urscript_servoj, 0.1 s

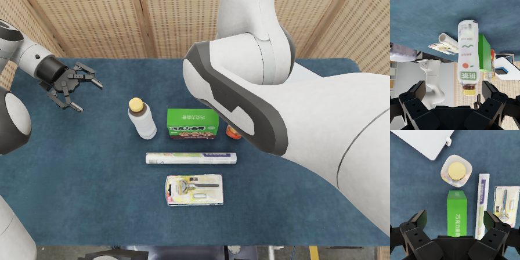R joints 24 0 -4 -123 0 124 61, 505 -65 256, 0 0 -100, -100 -7 0, 85. L joints 23 43 7 -85 -39 67 -74, 508 333 183, -41 -84 -37, 90 -44 0, 85. Camera 144 -4 855, 39 2 -92, 7 -100 1
servoj([0.4258, 0.0064, -0.0712, -2.1515, -0.0017, 2.1573, 1.0683]) # right
rq_move(0) # right
servoj([0.3972, 0.7458, 0.1141, -1.4808, -0.6884, 1.1659, -1.2867]) # left
rq_move(0) # left

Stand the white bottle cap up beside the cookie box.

halt
